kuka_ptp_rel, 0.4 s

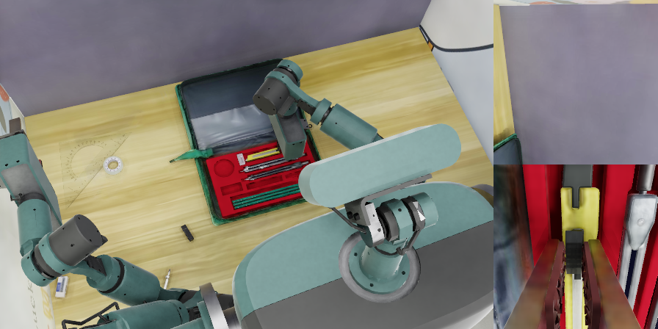R joints 152 -127 77 37 -9 -101 -49, 460 -98 28, -1 0 -100, -100 7 1, 7. L joints -106 -127 115 -157 40 97 -65, 456 391 338, 94 0 -35, 35 0 94, 86. Camera -129 213 1196, 43 -16 -89, -35 -94 0

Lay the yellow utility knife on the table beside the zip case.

R: PTP_REL {A1 0.56, A2 0.33, A3 0.27, A4 6.69, A5 0.02, A6 -6.81, A7 -1.40}
R: GRIP(1.9)
